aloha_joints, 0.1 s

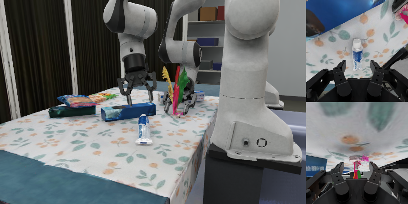R joints 19 19 13 -156 116 131 -42, 244 67 25, -4 82 -57, -100 -5 0, 64. L joints 6 4 -21 -149 19 125 -9, 323 210 92, -34 35 -87, -89 -43 17, 60. Camera -31 873 282, 41 -88 -25, -91 -42 -1
[0.109, 0.062, -0.371, -2.599, 0.333, 2.177, -0.150, 0.71, 0.334, 0.336, 0.224, -2.730, 2.030, 2.284, -0.735, 0.75]

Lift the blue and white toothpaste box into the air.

[0.109, 0.062, -0.371, -2.599, 0.333, 2.177, -0.150, 0.71, 0.302, 0.261, 0.212, -2.780, 1.968, 2.276, -0.691, 0.75]
